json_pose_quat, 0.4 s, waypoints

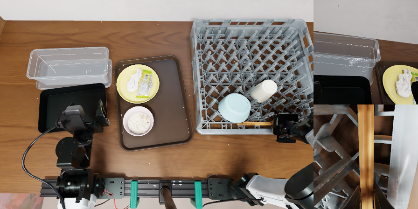R 239 -426 35, 39 -2 -92, -92 1 -39, 11. L 264 264 183, 99 6 -15, 8 -99 11, 90. Camera 63 34 786, 32 0 -95, 1 -100 0
{"right": {"position": [0.239, -0.426, 0.035], "rotation": [0.134, -0.688, 0.698, -0.147], "gripper": 0.011}, "left": {"position": [0.264, 0.264, 0.183], "rotation": [0.019, 0.756, 0.067, 0.651], "gripper": 0.090}}

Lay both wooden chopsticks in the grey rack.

{"right": {"position": [0.242, -0.420, 0.033], "rotation": [0.138, -0.690, 0.695, -0.150], "gripper": 0.023}, "left": {"rotation": [0.018, 0.756, 0.066, 0.651], "gripper": 0.091}}
